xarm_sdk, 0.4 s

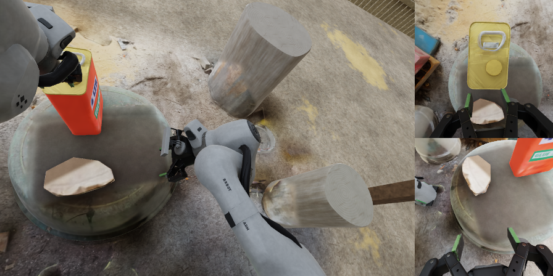R 505 99 386, -15 57 -81, 97 26 0, 88. L 590 418 541, 34 19 -92, 49 -87 0, 60. Camera 292 112 1028, 48 -21 -85, 16 -93 32
right.set_servo_cartesian([505.0, 98.9, 385.6, -179.8, -36.2, 104.7])
right.set_gripper_position(850)
left.set_servo_cartesian([589.9, 417.6, 541.2, 179.9, -22.6, 29.2])
left.set_gripper_position(579)

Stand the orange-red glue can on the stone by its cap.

right.set_servo_cartesian([504.9, 98.9, 385.5, -179.8, -36.3, 104.7])
left.set_servo_cartesian([616.6, 413.4, 542.5, 180.0, -23.3, 38.4])
left.set_gripper_position(581)
